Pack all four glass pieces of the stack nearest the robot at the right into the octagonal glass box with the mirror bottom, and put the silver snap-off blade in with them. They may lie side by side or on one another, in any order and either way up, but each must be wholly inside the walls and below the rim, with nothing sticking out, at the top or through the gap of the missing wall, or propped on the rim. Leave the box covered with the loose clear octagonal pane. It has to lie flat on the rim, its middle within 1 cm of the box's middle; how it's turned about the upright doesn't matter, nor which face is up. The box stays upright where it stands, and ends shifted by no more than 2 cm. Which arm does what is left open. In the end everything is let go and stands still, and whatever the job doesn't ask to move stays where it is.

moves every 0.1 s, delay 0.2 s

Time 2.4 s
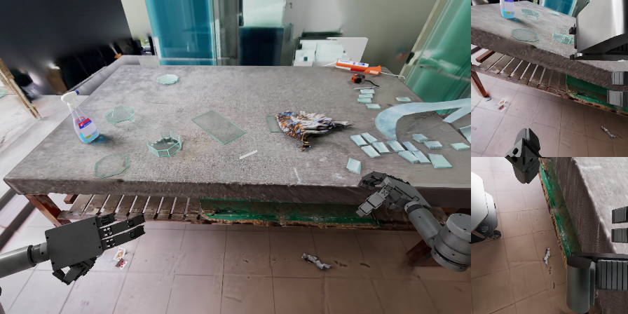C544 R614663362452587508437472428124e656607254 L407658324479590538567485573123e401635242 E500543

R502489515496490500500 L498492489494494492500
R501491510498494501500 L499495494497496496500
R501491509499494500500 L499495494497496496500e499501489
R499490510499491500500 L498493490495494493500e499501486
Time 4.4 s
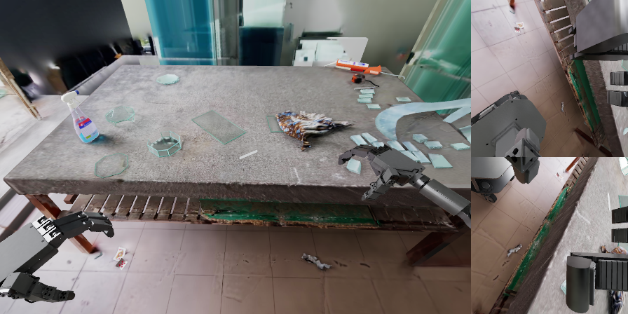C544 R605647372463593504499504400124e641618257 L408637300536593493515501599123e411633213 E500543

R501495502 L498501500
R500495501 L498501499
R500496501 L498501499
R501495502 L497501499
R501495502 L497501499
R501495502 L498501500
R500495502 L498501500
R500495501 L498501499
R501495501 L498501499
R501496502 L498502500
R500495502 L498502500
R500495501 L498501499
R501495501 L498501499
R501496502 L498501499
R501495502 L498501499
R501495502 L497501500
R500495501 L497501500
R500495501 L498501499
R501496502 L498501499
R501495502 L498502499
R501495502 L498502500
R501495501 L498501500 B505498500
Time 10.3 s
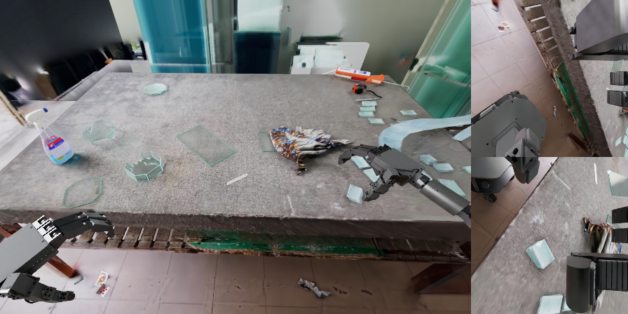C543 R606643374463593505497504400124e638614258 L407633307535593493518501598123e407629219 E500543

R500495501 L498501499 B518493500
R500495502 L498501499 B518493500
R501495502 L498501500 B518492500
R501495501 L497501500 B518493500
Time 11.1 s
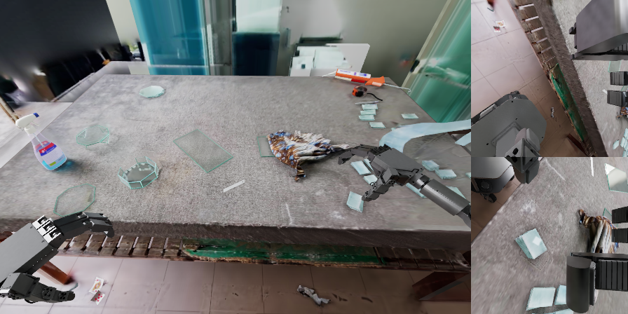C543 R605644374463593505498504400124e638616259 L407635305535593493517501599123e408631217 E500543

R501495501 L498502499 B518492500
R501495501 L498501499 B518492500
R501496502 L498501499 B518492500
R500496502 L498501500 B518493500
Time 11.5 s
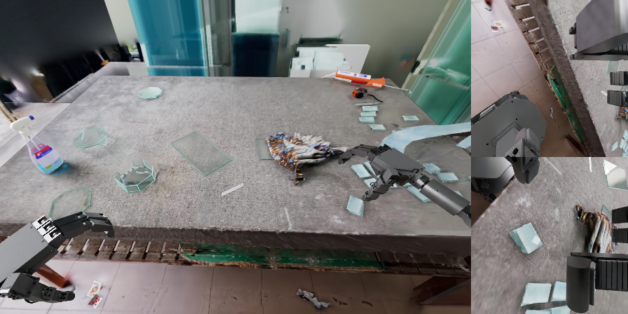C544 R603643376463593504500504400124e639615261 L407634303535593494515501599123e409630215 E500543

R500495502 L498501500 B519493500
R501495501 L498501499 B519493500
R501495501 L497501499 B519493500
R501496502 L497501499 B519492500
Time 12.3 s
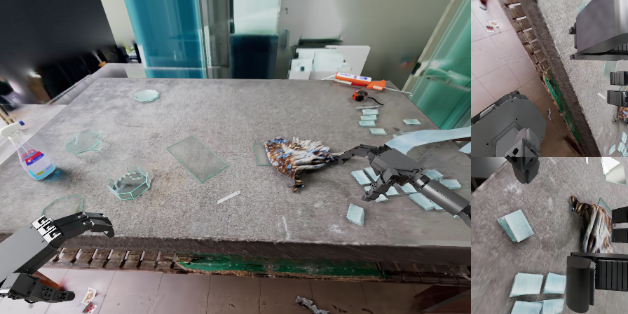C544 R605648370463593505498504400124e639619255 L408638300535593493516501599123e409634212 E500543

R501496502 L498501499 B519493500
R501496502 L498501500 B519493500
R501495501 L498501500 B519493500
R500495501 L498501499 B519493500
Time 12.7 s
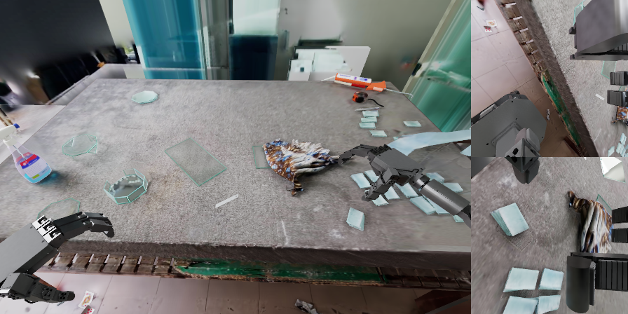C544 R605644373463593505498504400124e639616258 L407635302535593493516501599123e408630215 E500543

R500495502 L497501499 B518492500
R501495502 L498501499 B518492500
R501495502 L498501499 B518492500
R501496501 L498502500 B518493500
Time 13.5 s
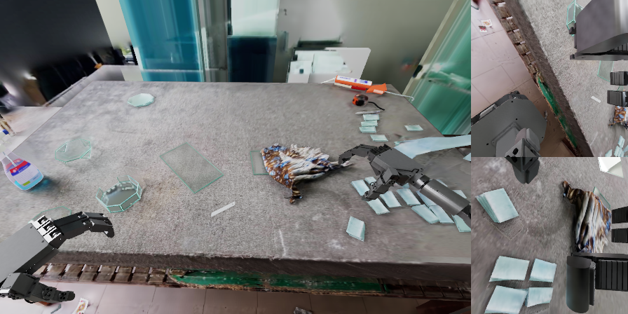C543 R603646375463593505498504400124e637617259 L406636304535593493516501599123e407632217 E500543

R501495501 L498501499 B518492500
R501496502 L498501500 B518492500
R501495502 L498501500 B518493500
R500495502 L498501499 B519493500
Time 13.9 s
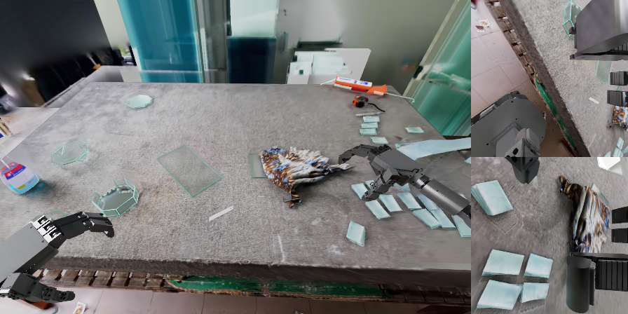C543 R604643374463593505498504400124e638614259 L406633304535593493516501599123e407629217 E500543

R500496501 L498501499 B519493500
R501495501 L498502500 B519493500
R501495502 L498501500 B519493500
R501495502 B514494500
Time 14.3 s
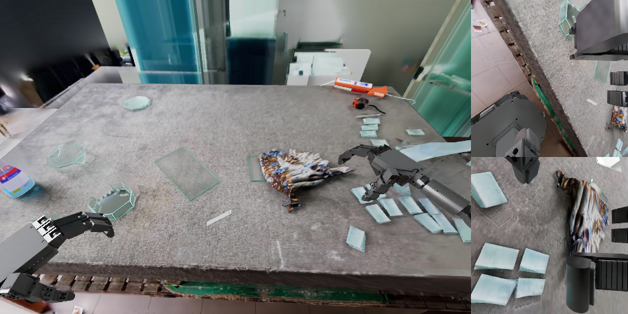C543 R605645374463593505498504400124e639616259 L408635304535593493516501599123e409631216 E500543

R500496501 B509496500
R500496501
R501495502
R501495502
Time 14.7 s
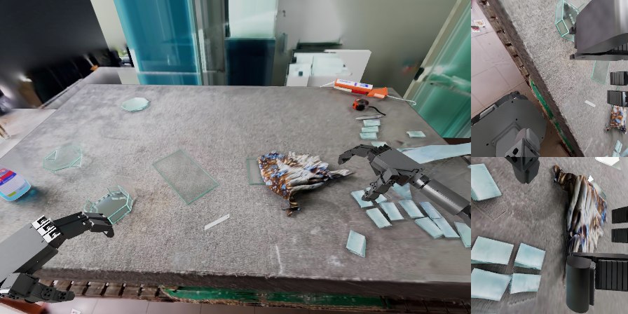C544 R603643377463593505498504400124e636614261 L405633307535593493516501599123e406629219 E500543

R501495502
R501499502501503501500e496503497
R505510503503509502500e481515489
R511524501505516502500e462525481
R516538493503522502500e450529473
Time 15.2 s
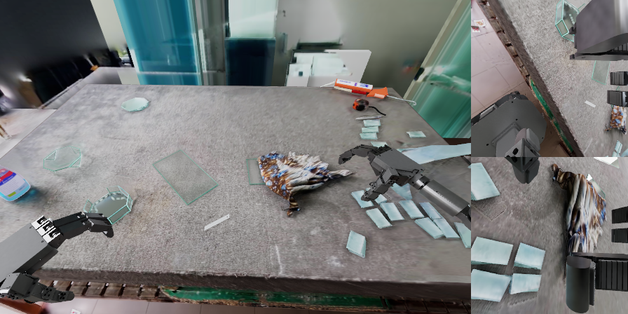C544 R603644377463592507494506400124e633616259 L404633307535593493516501599123e406629219 E500543

R520547483499524502500e446525470
R520546477496521501500e451517473
R513530482496513500500e468508483
R505510493499505500500e487503493
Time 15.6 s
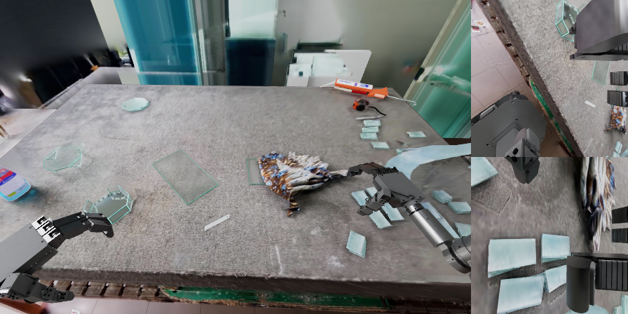C544 R612665370467592519461505408124e614626249 L404633307535593493516501599123e406629219 E500543

R502498500
R501495502
R502495502
R502495503
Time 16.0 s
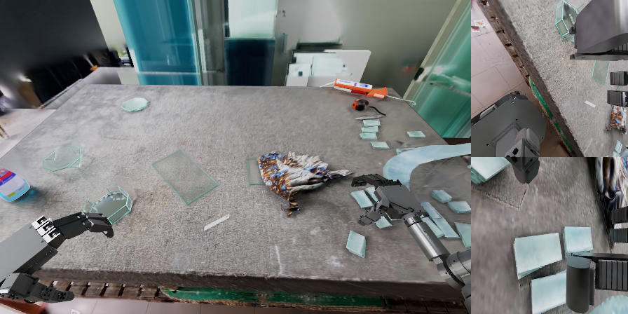C544 R613668368469593519457504410124e608628245 L404633307535593493516501599123e406629219 E500543

R501495503
R501495502
R501496502
R502496502
R502495503
R501495503
R502495502
R502495502
R501495502
R501495503
R502496503
R502496502
R501495502
R501495503
R502495502
R502495502
R501496502
R501496502
R502495503
R502495503
R501495502
R501496502
R501497502
R501497502
R501498501
R501498501
R501497501
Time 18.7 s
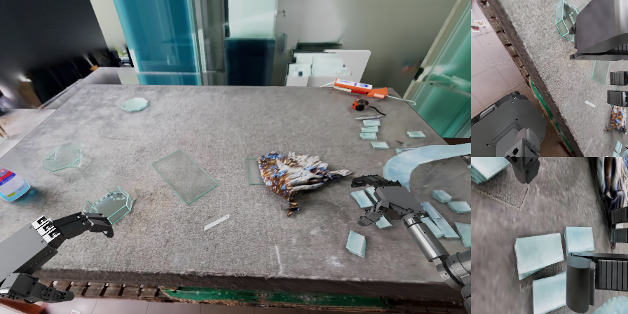C544 R613669367469593519457504410124e608628245 L404633307535593493516501599123e406629219 E500543

R501497501
R501498501
R501498502
R501497502501501500500
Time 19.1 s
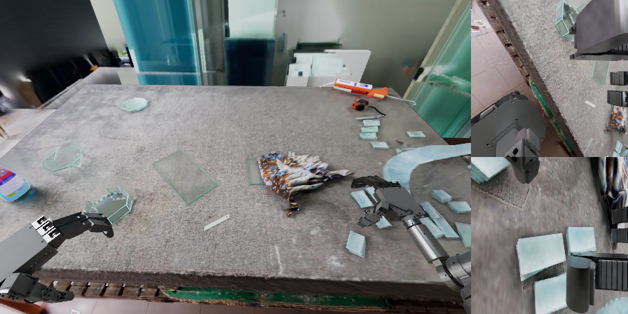C544 R612670367469593519457504410124e607628245 L404633307535593493516501599123e406629219 E500543

R501497501
R500498501
R501498501
R501497501
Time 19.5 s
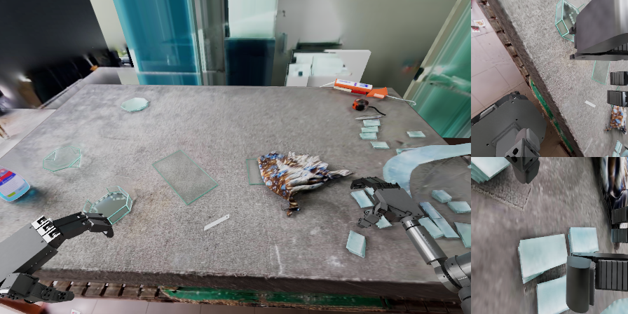C544 R612671367469593520456504410124e606628245 L404633307535593493516501599123e406629219 E500543

R501497502
R501498502
R501498501
R501497501
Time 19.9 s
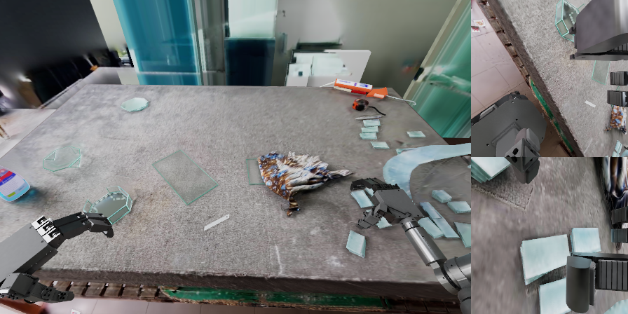C544 R612672366469593520456504410124e605628245 L404633307535593493516501599123e406629219 E500543

R501497502
R501498502
R501498501501501501500
R501497501
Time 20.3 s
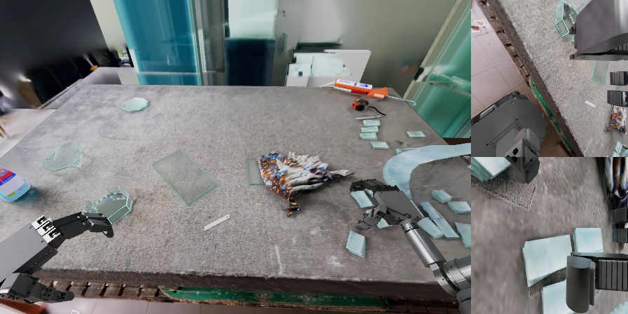C544 R612673366469593519456504410124e604628245 L404633307535593493516501599123e406629219 E500543

R501497502
R501497502
R501497502
R501498502
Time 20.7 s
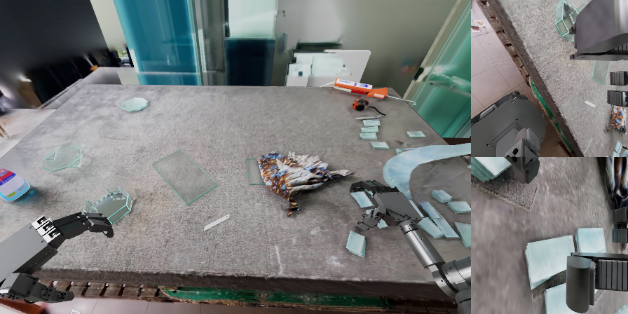C544 R611674365468593520455504411124e603628245 L404633307535593493516501599123e406629219 E500543

R502498502
R502498503
R502497503
R501497503
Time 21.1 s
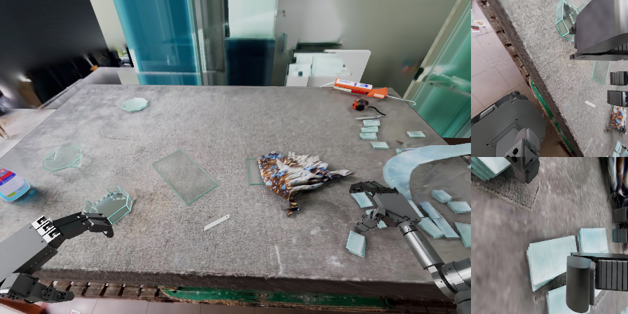C544 R611675365468593520455504411124e603628246 L404633307535593493516501599123e406629219 E500543

R501498503
R502498502
R502498502
R502497503
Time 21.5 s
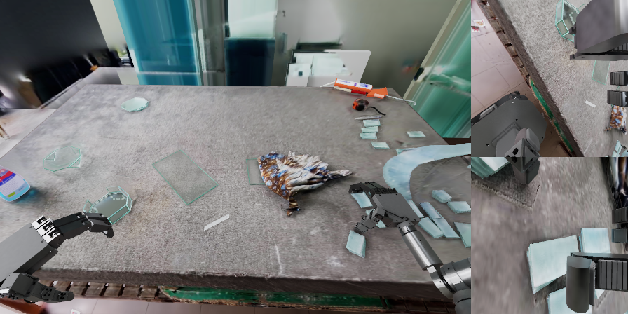C544 R611676365468593520455504411124e603628247 L404633307535593493516501599123e406629219 E500543

R502497503
R500500500
R500500500
R502497502
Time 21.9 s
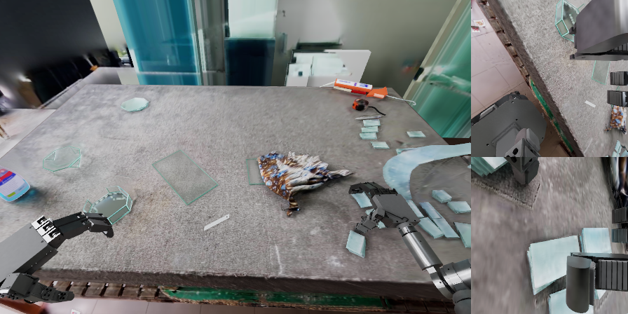C544 R611676365468592521455504411124e602628247 L405633307535593493516501599123e406629219 E500543

R503495502
R503495501
R502495502
R502497502
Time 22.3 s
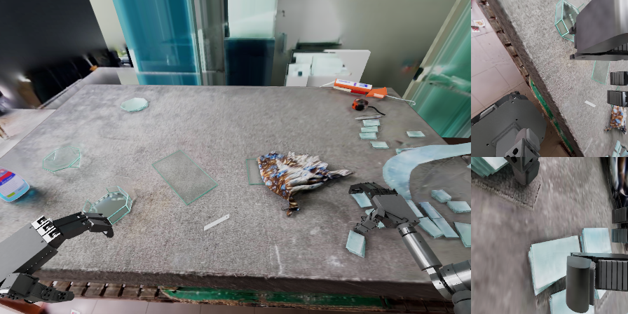C544 R611676365468592521455504411123e602628247 L404633307535593493516501599123e406629219 E500543

R502499502
R499498497
R497497492
R495498490
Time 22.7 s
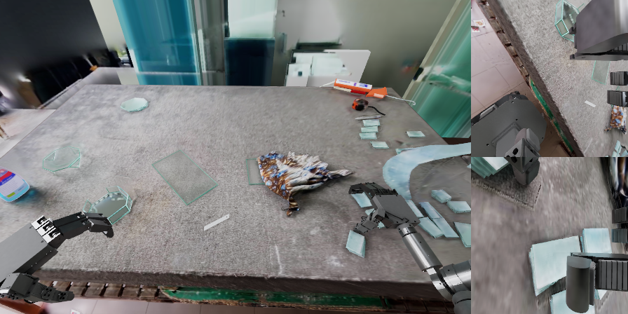C544 R611676364468592521455505411121e601628246 L404633307535593493516501599123e406629219 E500543

R495497490
R495497490
R495497490
R495497490
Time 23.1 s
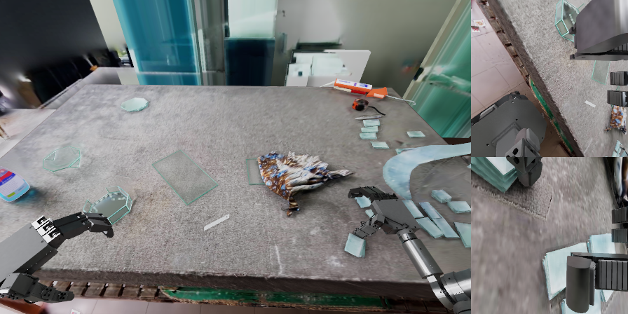C544 R608676360468592521455505411119e599629242 L404633307535593493516501599123e406629219 E500543

R495498489
R495497490
R495497490
R494498490
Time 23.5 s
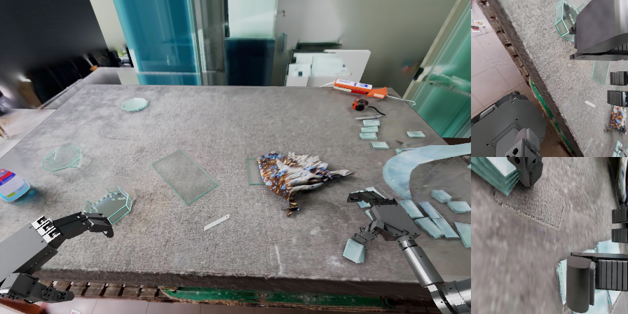C544 R606676355468592521455505411119e596629236 L404633307535593493516501599123e406629219 E500543

R495497490
R495497490500500500505
R496497491
R497497493
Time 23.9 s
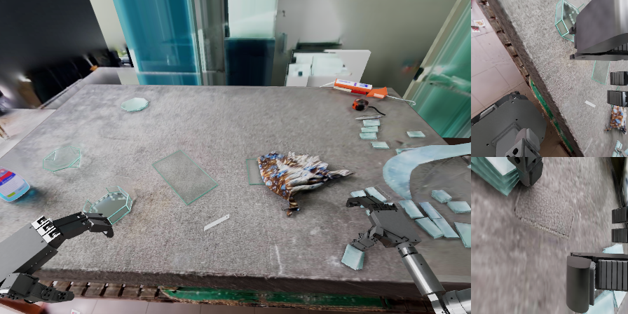C544 R602676349468592521455504411120e593628231 L404633307535593493516501599123e406629219 E500543

R497498494
R497498495
R498497495
R498497496
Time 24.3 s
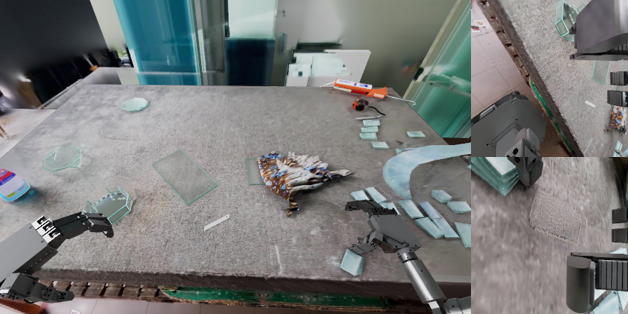C544 R601676346467592520455504411119e591628228 L404633307535593493516501599123e406629219 E500543

R498497496
R499497497
R499497497
R500497499
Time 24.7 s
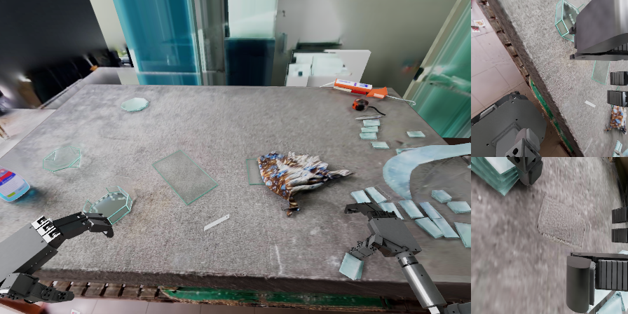C544 R599676343467592520455504411120e590627226 L404633307535593493516501599123e406629219 E500543

R500497499
R499497499
R500498499
R500497499
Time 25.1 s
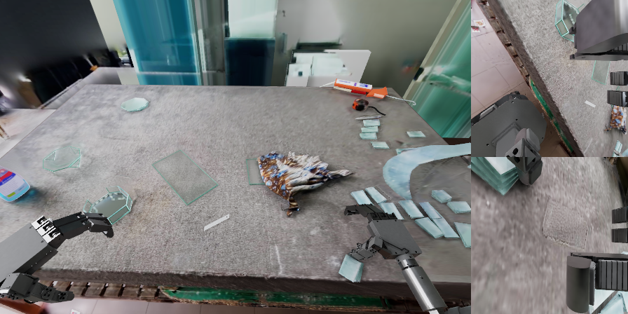C544 R598676342467592520455504411120e589627224 L404633307535593493516501599123e406629219 E500543

R500497499
R500498499
R500497500
R500497500
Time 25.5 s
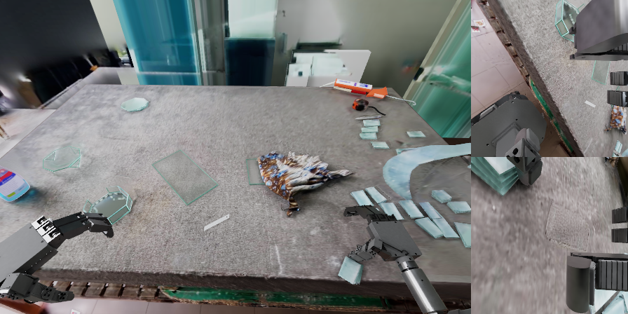C544 R598676341467592520455504411119e588627223 L404633307535593493516501599123e406629219 E500543

R501497500
R501497500
R500498500
R500497500
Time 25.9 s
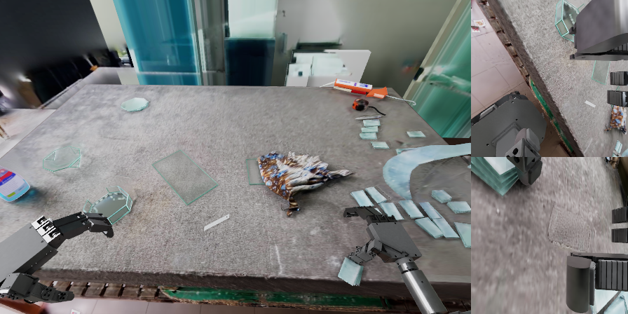C544 R597676340467592520455504411120e588627223 L404633307535593493516501599123e406629219 E500543

R501497500
R501497500
R500497500
R501497500
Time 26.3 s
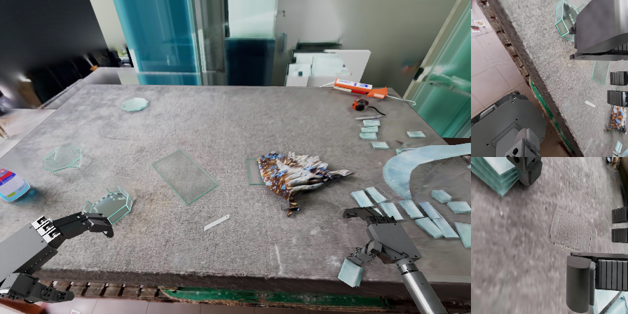C544 R596676339467592520455504411120e587626222 L404633307535593493516501599123e406629219 E500543

R502497502
R501497502
R501497502
R502497502
R502498502
R502497502
R502497502
R502497502
R501497501
R500497499
R500497499
R500498500
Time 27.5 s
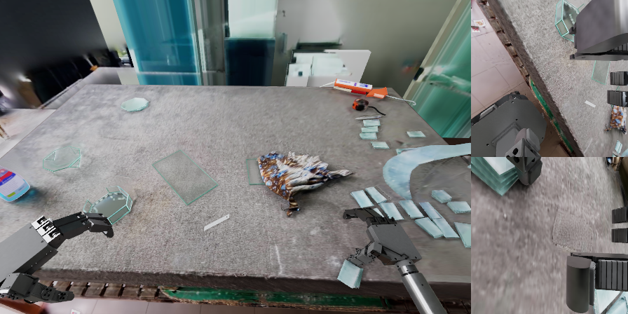C544 R596676338467592520455504411120e586626221 L404633307535593493516501599123e406629219 E500543

R500497500
R500497499
R500498500
R500497500
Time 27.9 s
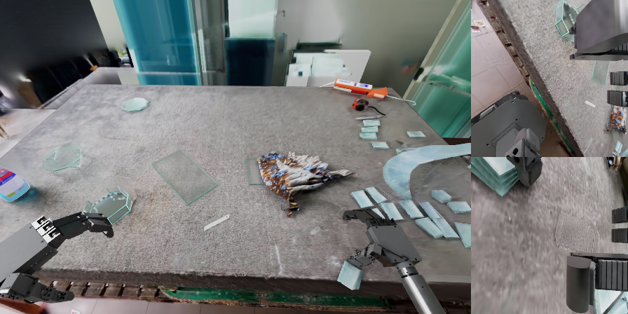C544 R595676337467592520455504411120e586626220 L404633307535593493516501599123e406629219 E500543

R501497500
R501497500
R501497500
R501498500
